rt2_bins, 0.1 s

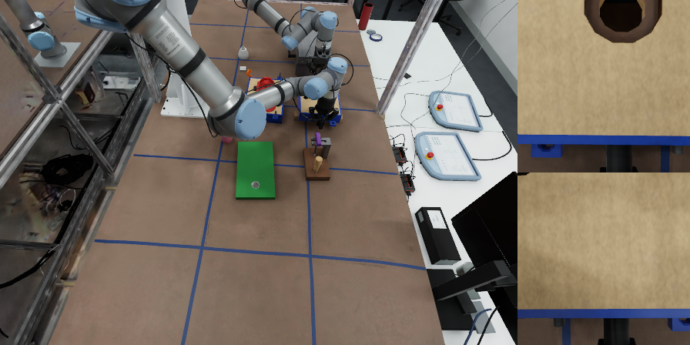R 662 -184 61, 0 0 -100, 100 -1 0, 22. L 665 175 61, 0 0 -100, -100 1 0, 22. Camera 421 -1147 986, -3 58 -82, 100 6 1

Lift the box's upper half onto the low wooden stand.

0 127 128 128 128 128 129 243 127 127 129 128 128 128 243
